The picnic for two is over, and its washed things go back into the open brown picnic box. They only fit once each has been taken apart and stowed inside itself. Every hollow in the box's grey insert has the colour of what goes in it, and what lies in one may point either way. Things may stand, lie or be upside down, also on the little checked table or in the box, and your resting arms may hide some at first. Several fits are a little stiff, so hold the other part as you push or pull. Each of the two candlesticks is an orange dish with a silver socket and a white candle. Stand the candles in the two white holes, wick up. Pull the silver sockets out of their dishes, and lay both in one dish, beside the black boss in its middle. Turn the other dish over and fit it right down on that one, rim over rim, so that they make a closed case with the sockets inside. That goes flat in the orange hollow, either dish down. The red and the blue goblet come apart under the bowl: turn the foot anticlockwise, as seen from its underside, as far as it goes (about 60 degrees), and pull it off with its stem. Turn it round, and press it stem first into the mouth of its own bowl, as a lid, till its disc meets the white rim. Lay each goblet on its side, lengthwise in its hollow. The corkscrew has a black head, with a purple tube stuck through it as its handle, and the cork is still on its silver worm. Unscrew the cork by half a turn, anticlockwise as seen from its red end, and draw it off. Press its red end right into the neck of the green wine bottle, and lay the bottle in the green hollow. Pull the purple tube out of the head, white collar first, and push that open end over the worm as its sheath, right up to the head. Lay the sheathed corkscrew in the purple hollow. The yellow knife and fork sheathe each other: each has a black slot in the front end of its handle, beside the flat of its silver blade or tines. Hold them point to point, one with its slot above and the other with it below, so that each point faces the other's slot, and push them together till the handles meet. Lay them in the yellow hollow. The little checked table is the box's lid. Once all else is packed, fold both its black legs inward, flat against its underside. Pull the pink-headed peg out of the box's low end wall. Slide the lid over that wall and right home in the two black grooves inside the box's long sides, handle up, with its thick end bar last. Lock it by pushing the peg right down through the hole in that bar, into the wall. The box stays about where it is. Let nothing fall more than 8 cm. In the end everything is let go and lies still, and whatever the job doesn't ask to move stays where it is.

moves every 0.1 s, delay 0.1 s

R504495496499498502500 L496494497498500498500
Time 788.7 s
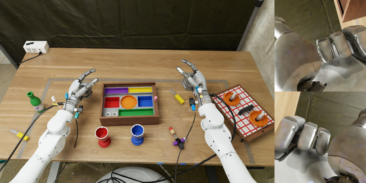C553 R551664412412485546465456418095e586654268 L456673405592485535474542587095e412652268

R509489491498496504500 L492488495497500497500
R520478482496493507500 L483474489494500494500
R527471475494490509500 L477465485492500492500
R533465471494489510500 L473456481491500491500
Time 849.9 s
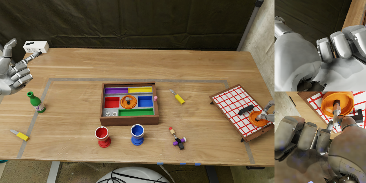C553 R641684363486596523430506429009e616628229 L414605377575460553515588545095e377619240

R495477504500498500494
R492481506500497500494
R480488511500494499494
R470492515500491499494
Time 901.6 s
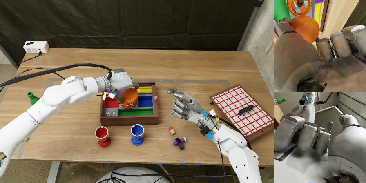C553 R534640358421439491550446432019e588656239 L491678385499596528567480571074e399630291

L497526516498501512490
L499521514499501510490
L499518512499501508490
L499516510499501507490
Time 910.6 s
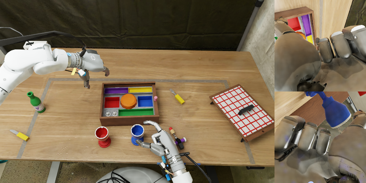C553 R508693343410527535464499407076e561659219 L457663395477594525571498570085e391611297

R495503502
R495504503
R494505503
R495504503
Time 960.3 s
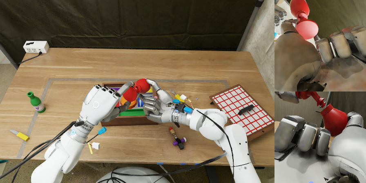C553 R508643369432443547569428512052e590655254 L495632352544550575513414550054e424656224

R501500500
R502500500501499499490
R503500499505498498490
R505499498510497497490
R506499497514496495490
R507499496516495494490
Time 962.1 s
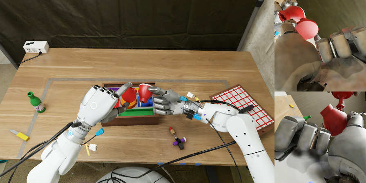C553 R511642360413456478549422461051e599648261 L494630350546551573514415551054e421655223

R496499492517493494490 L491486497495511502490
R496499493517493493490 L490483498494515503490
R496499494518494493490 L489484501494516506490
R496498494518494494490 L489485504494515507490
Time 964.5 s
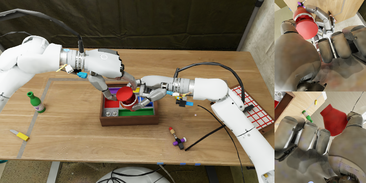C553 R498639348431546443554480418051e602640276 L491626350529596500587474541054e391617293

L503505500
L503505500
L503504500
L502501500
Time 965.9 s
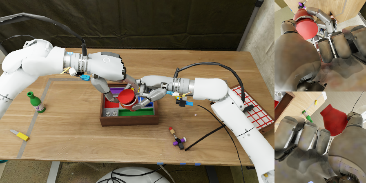C553 R498639348432546443554480418051e602640276 L492629350528596499588475541054e393619293

L501501501
L501502500
L501503500
L501504500
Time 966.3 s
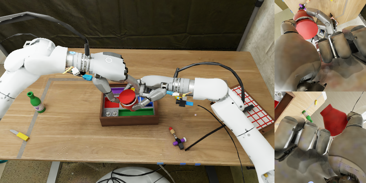C553 R498639348432546443554480418051e602640276 L493630350526596499588476541054e393619294

L501504500
L501505499
L501506500
L501506500
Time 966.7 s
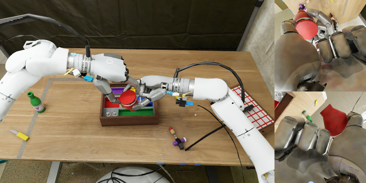C553 R498639348432546443554480418051e602640276 L493631350527596499588476541054e393619294

L501506500
L500505500
L500504500
L500503500
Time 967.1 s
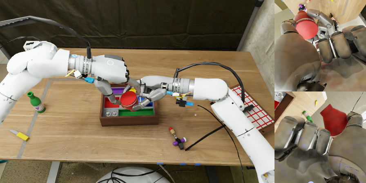C553 R498639348432546443554479418051e602640276 L494632350527596499588476541054e394620294

L500503500
L500503500
L500503500
L500503500
L500503500
L500503500500500501521
L499503500500500501521
L499503500500500501517
R501502502
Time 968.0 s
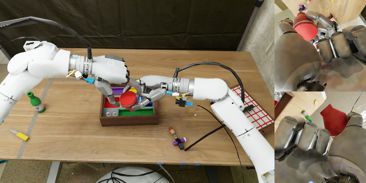C553 R497638347432546443554480418051e602640276 L494633350526596499588476541067e394620294

R501502502
R501502502
R500502501
L499496500
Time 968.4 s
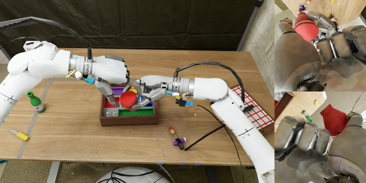C553 R498638348431546443554480418051e602640276 L494633350526597499588477541068e394620294

L498491500
R499502501500501499490 L496483501
R499504502500501498490 L494478501
R495509506503502494490 L491477502
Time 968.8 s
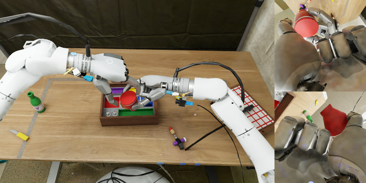C553 R497639348431546444553479418051e602640276 L493630349526597498588477541068e393618294

R493515511505503490490 L490478502
R490518515507504487490 L482477502
R488521518509504485490 L475474502
R488519516508504486490 L471472503
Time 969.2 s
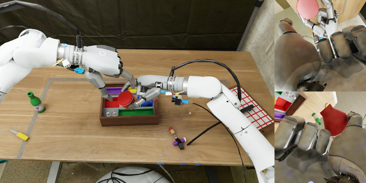C553 R495646353437560451545478414051e602638279 L488621349526597498588477541068e391614294

R489516514507503489490 L471472503
R490514512507503490490 L471473503
R490515512506503490490 L471473504
R489514511506503490490 L471473504
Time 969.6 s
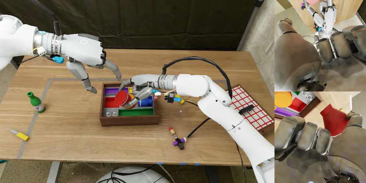C553 R491654360446575461537480409051e600637284 L477611349526597498588477541068e386607293

R489514512506503490490 L472473503
R488515512507503489490 L472473503
R487517514507503488490 L471472502
R488513510506502490490 L477477502e492477495
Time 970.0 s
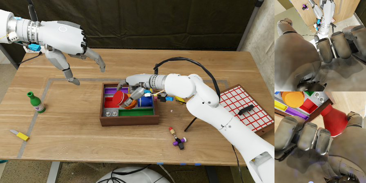C553 R488661366457585471528483406051e597636289 L466601349526597498588477541068e384600292

R487515512507503489490 L482483503e492478495
R486520516508504486490 L485486502
R483524516508504484490 L491491501
R482524517508504484490 L497495501
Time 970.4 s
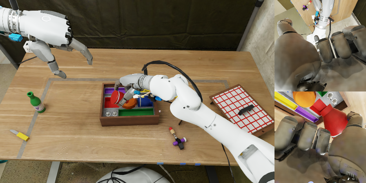C553 R484669372472594483519488403051e590636295 L459595350526597499588477541068e381594291

R482524517509504484490 L499498500
R483524517509504484490 Le497492497
R483525517508504484490 Le497491497
R483525518508504484490e457500515
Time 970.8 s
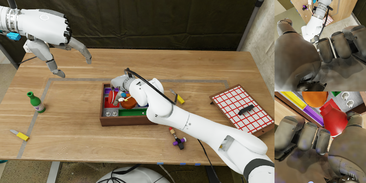C553 R479679380493600496510497401051e577635304 L459595350526597499588477541068e381593290

R483525518509504484490e455500512
R484524515507504486490
R489517509505502490490
R492512509504502492490
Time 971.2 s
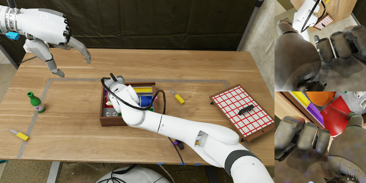C553 R474688387513599507504506400051e562635308 L459594350526597499588477541068e381591290

R494512510504502493490
R493512508504502493490
R495508505503501496490
R496506503501501497490
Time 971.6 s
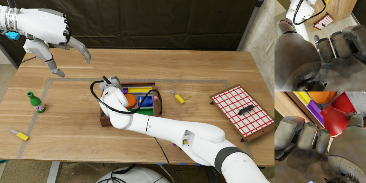C553 R471693390523597512502511401051e553634309 L459594350526597499588477541068e381591290

R499507503
R499507502501501498490 Le498495498
R499507502 Le498495498
R498509500
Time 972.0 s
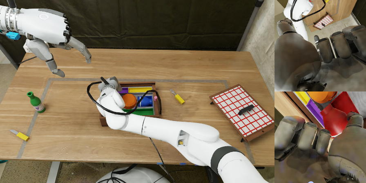C553 R471695392526596512501513401051e549634309 L459594350526597499588477541068e380591290

R499509499
R500507498
R500504498
R499502498
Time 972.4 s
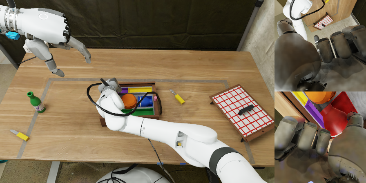C553 R471697392526596513501513401051e548634308 L459594350526597499588477541068e380590289

R499502499
hold
hold
hold
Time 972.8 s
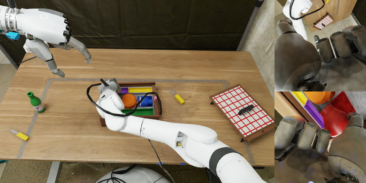C553 R471697392526596513501513401051e548635308 L459594350526597499588477541068e380590289

hold
R499503499
R499506499501499501490
R499507498
R501507498
R502505500
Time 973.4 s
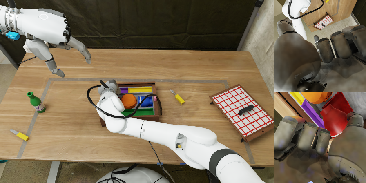C553 R470699391525596514502514401051e548636307 L459594350526597499588477541068e380590289

R502503501
hold
R500500500500500500514
R500500500500500500508
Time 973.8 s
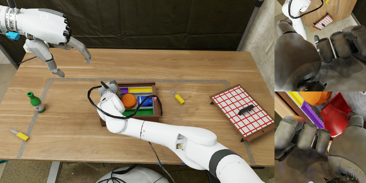C553 R470700391525596514502514401051e548636307 L459594350526597499588477541068e380590289

R500500500500500500508
hold
hold
hold
R500500500500500500508
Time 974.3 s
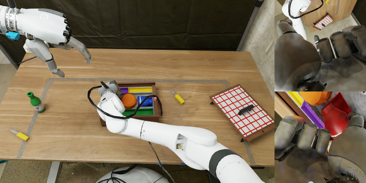C553 R470700391525596514502513401053e548636307 L459594350526597499588477541068e380590289

R500500500500500500508
R500500500500500500505
hold
hold
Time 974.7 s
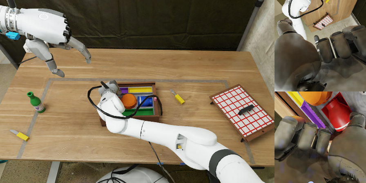C553 R470700391525596514502514401060e548636307 L459594350526597499588477541068e380590289

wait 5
R500496500
R500491500
R501483501
R504478503
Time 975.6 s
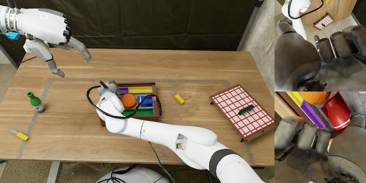C553 R469699390525596513503513401060e548636307 L459594350526597499588477541068e380590289

R508479501501497500500
R510481498501495500500
R520484492501491499495
R525484487501487498495
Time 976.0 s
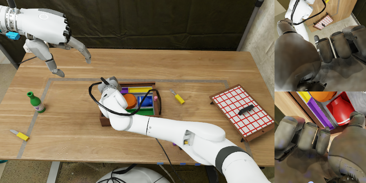C553 R471692389524596515506513401060e554634309 L459594350526597499588477541068e380590289

R533486485501484498500
R535486484501483499500
R526490492501490499500
R526492491501489499495
